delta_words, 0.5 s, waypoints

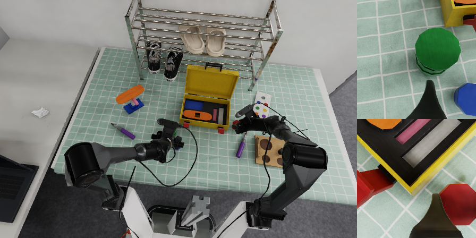R 319 865 477, -34 82 46, 81 1 59, 42. L -15 828 384, 15 80 58, 96 3 -28, 56. Camera 910, 2 87 50, 100 -3 0

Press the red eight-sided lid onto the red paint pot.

R left 1 down 1 away 3 tipnear 3 tipright 3 close 42 L left 45 up 31 away 49 tipaway 2 ccw 16 tipleft 2 close 22
